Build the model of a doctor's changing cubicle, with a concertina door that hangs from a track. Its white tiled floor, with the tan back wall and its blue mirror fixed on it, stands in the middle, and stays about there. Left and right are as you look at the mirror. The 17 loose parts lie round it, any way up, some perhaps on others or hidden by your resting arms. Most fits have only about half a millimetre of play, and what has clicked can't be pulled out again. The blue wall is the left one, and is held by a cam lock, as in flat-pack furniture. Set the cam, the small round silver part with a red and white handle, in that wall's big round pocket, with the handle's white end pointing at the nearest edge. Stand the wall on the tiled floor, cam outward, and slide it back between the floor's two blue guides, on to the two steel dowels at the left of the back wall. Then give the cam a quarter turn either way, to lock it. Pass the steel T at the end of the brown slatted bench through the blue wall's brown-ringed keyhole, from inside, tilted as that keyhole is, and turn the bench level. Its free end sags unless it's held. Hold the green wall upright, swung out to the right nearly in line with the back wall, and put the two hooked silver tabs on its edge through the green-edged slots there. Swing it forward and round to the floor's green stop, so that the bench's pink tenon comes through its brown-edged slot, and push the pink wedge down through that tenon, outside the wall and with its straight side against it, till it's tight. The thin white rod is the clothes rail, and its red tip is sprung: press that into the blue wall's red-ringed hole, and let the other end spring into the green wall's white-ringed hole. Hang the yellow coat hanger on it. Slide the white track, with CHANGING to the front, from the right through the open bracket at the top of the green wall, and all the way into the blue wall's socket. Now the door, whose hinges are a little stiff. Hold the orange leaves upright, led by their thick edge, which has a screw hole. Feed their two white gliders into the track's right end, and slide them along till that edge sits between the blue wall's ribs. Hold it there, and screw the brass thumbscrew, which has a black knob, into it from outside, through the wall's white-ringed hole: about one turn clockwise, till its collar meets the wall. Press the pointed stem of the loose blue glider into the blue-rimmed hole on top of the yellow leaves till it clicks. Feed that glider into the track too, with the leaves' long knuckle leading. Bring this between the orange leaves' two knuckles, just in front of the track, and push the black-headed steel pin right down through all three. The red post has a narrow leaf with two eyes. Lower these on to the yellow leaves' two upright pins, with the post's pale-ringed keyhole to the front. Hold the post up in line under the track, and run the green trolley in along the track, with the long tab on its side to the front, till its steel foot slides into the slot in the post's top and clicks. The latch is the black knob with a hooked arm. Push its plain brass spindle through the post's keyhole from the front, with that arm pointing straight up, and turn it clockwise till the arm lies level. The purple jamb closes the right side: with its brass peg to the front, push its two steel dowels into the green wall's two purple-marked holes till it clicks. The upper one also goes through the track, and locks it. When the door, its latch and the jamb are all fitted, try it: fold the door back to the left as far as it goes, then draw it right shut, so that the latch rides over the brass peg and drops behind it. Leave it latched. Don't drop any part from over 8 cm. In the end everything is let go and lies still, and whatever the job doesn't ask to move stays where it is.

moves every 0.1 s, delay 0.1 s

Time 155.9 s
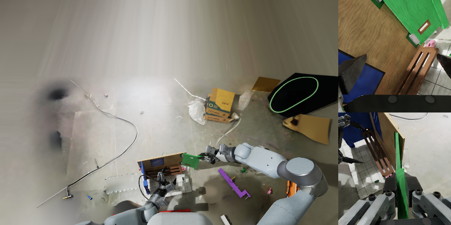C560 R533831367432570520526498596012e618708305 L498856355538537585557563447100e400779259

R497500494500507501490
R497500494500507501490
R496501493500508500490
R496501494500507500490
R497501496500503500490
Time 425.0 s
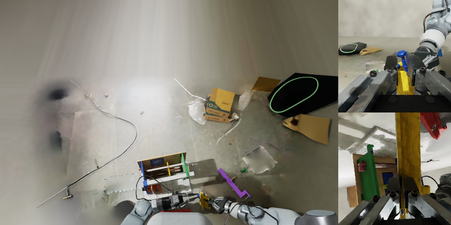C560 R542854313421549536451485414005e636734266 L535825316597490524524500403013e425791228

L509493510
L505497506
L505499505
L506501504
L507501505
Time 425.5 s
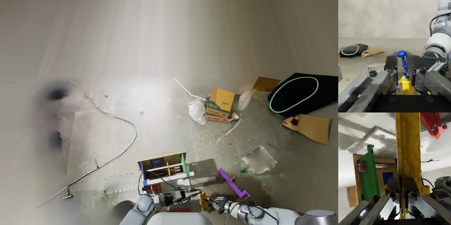C560 R542854313421549536451485414005e636734266 L537823320597490523523500403013e425791232

L507502505e499501510
L507502505e498501511
L506502504
L503501502
L502500501
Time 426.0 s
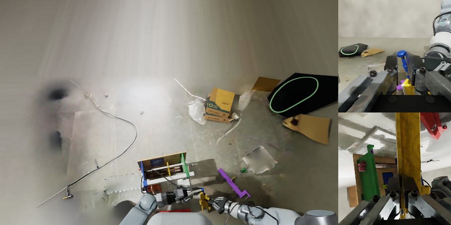C560 R542854313421549536451485414005e636734266 L540824322597490523523500403013e426792235

hold
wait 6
L502499499
L503498497500501499490
L503499497
L501500498
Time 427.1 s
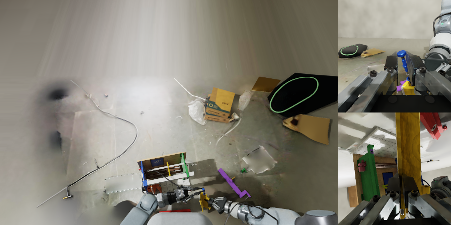C560 R542854313421549536451485414005e636734266 L541824321597489522523500403013e426792235

hold
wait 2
L500502499
L501503499
L501505499
L501505499
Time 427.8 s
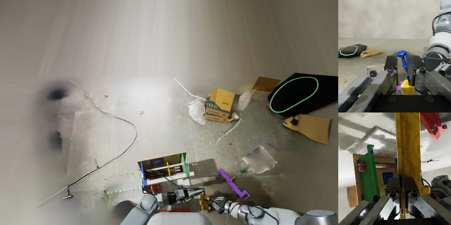C560 R542854313421549536451485414005e636734266 L541825321597489522523500403013e427792236

L501505498
L501505498
L501503499e496499503
L501502499e495499503
hold
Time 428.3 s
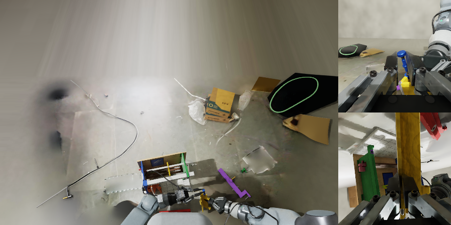C560 R542854313421549536451485414005e636734266 L541826321597489522523500403013e427792237

hold
hold
L501503499
L501506498
L501508498
L502508498
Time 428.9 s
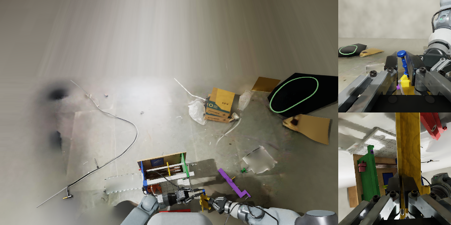C560 R542854313421549536451485414005e636734266 L542828320597489522523500403013e427792237

L501504499
hold
hold
hold
L501503499
L501506498
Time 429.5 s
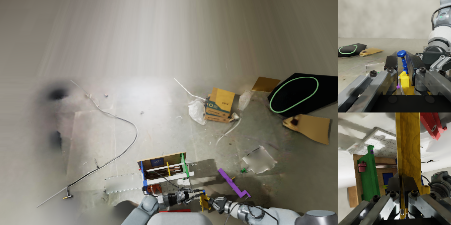C560 R542854313421549536451485414005e636734266 L542829320597489522523500403013e427793237

L501508498
L501509497
R498498500 L501510497
R498498500 L501511497
R497498500 L500510497
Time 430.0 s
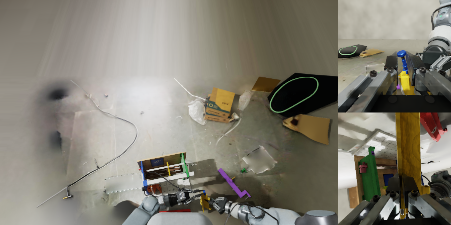C560 R543855313422550536451485414005e636734266 L543830320597487522523501403013e429793238

R496497500 L500509497
R496496501 L499508497
R496496501 L499508497
R496496501 L499508497
R496496501 L499508497
R496496501 L499508498
R496497501 L499508498
R496497501 L499508497
R497497501 L499508497
R497497501 L499508497
R497497501 L499507497
R497497501 L499507497
R497497501 L499508497
R497498501 L499508497
R497498500 L499507497
R498498500 L499507497
R498498500 L499507497
R498498500 L499507497
R498498500 L499507497
R498499500 L499507497
L499507497
L500507497
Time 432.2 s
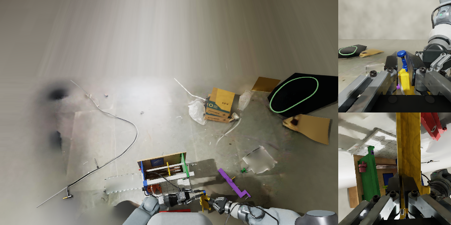C560 R543854313421550536451485414005e636734266 L543830320597487522523501403013e429793238

L500507497
L500509497
L500511497
L500512496
L500513495
L500513495
L500512495
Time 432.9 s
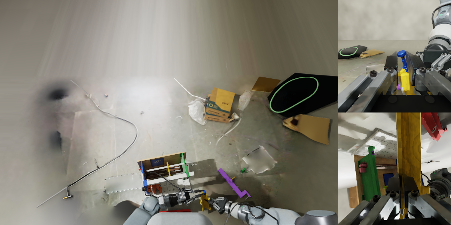C560 R543855313421550536451485414005e636734266 L543831320596486523523502403013e429793239

L499512495
L499512495
L499512495
L499512495
L499512495
L499512495
L499512495
L499512495
L499512495
L499512495
L499512495
L499508496
L498504497
L498501498
L498498498
L498496499
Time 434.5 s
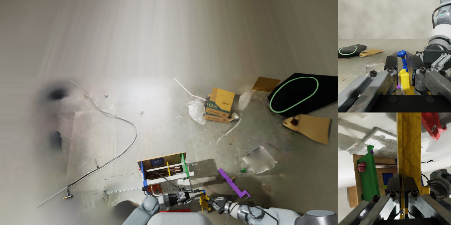C560 R542854313421549536451485414005e636734266 L542830320597488522523501403013e428793238

R503502500 L498494500
R504503501 L499496500
R505504501 L500498500e495499501
R505505500 Le496499501
R505505500
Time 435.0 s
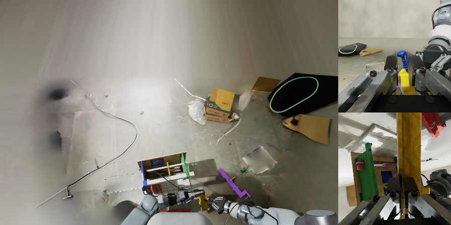C560 R541853313420548536452485414005e636734266 L542829320597489522522500403013e426792238

R505504500
R505504500
R505504500
R505504500
R505504500
R505504500
R504503500
R504503500
R504503500
R504503500
R503503500
R503503500
R503502500
R503502500
R503503500
R503503500
R503502500
R503502500 L500496501
R503502500 L499494501
R503503500 L499494501
R503504500 L500496501
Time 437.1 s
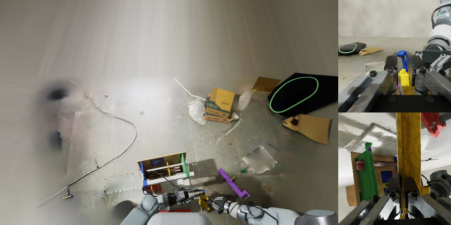C560 R541853313420548536452485414005e636734266 L541829320597490522522500402013e426792238

R504504500 L500496502
R504504500 L500496502
R504504500 L500497502
R504504500 L500497501
R504504500 L501497501
R504504500 L500496502
R504504500 L500496502
R504504500 L500496502
R504503500 L500496502
R504503500 L500496502
R503503500 L500497502
R503504500 L500497501
R503504500 L501497501
R504503500 L501497501
R504503500 L500497501501499500521
R504504500 L500497501501499500521
R503503499 L500499502501499500517
L498507501499500501505
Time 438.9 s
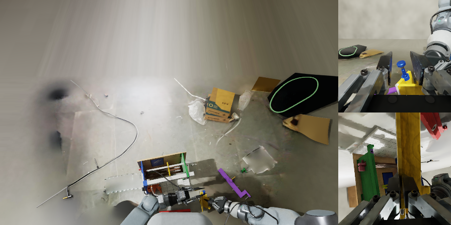C560 R542854314421549536452485414005e636734266 L542825320597488522523501403032e426792237

R499499498 L497508501
R499499498 L497508501
R499499498 L497508500
L497509500
L497509500
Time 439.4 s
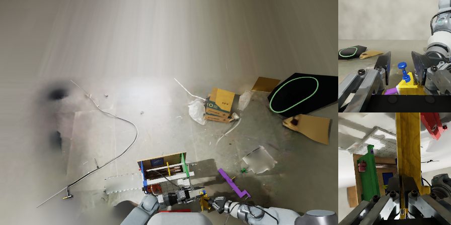C560 R542854313421549536452485414005e636734266 L542825320597488522522501403032e426792238

L497508500
L497508500
L498508500
L498508500
L497508500
L497508500
L497508500
L497508500
L498508500
L498507500
L498505500
L499504501
L499504501
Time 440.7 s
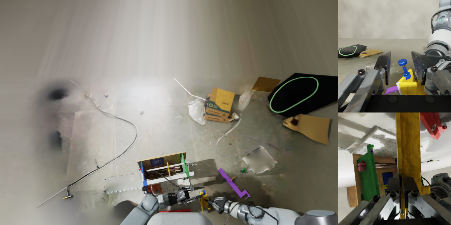C560 R542854313421549536451485414005e636734266 L542827320597489522522500403032e425792237

L499502500
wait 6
L486502497
L473503493
L466505492
L468503492
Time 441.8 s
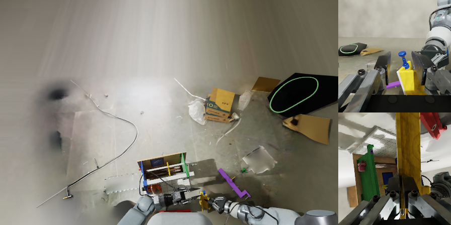C560 R542854313421549536451485414005e636734266 L533828318597490522522500403032e421790236

L481499496507501506500
Re502503491 L494497501512503513500
Re502504490 L501489505514503513500
L501488506515503512500
L500490506514504513500
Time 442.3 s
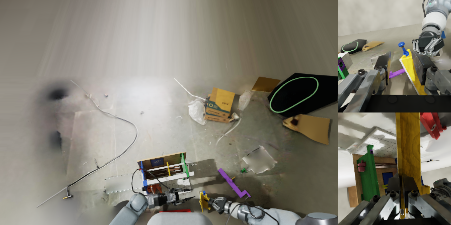C560 R542854313421549536451485414005e636735264 L528828318598505518516522404032e413787235

L500490506514504513500
L500488508515504512500
L501490507515504512500
Re501503492 L500491508515504513500
Re501503491 L500491508514505513500
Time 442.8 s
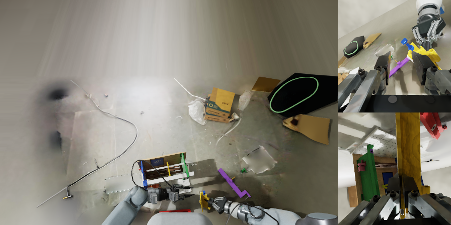C560 R542854313421549536452485414005e636735263 L528827321596525514500548412032e408785238

L501490508514505512500
L502491506514505512500
L502492505514505512540
L501492506515505513540
L501492506515505513540
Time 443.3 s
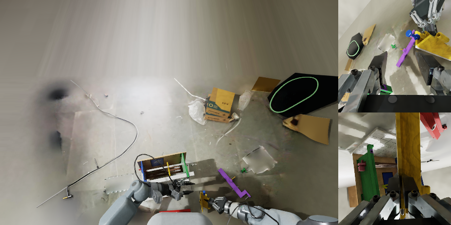C560 R542854313421549536451485414005e637736261 L527825325589543516480567428062e405783243

L502491505514505512539
Re501503493 L502494502508503507528e494496511
Re501503492 L501494502508503507515e494496511
L499497504512504511500
L502494502509504507500
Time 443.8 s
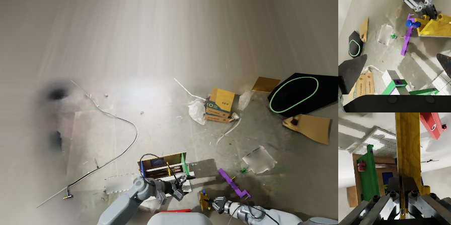C560 R542854313421549536451485414005e637736260 L527823327581555521463575445100e403782247

L503494501508504507500
L499497504512504511500
L502494503508503507500
L503496499
Re500502495
